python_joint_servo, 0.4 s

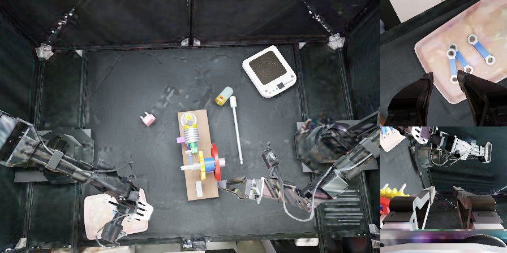R joints 42 -10 37 84 -55 31, -135 -57 288, 22 96 -17, 11 15 98, 27. L joints -27 0 36 -26 51 103, -209 217 82, -34 8 -94, 38 92 -6, 30. Camera -158 24 1053, 23 -1 -97, -4 -100 0
right.servo_j([0.734, -0.182, 0.645, 1.464, -0.960, 0.547])
right.gripper.move(0.027)
left.servo_j([-0.478, -0.005, 0.629, -0.452, 0.896, 1.794])
left.gripper.move(0.030)

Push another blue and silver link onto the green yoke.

left.servo_j([-0.556, 0.081, 0.525, -0.245, 1.029, 1.503])
